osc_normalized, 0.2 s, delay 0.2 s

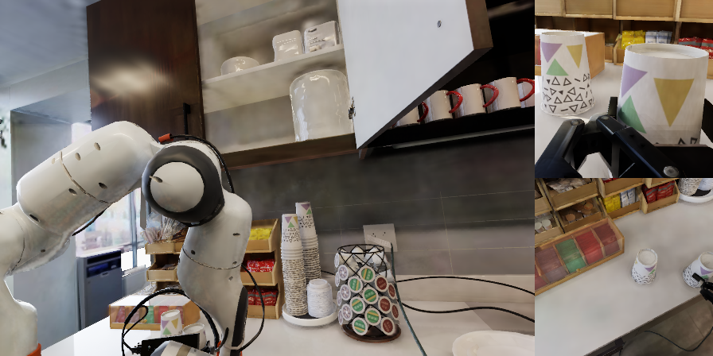R 406 128 65, 70 71 -3, 71 -70 1, 73. Camera 12 -614 469, 71 69 8, 70 -71 -10

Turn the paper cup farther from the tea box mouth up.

[0.081, -0.068, 0.006, -0.002, 0.004, -0.037, -0.63]
